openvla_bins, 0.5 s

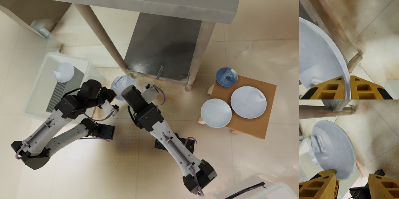R -68 -8 749, -27 -27 92, 58 72 38, 37. L -183 -19 822, 50 -17 85, -60 63 49, 3. Camera 1126, -14 -23 -96

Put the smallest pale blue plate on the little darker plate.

128 127 129 128 128 128 101 128 128 128 128 129 129 0
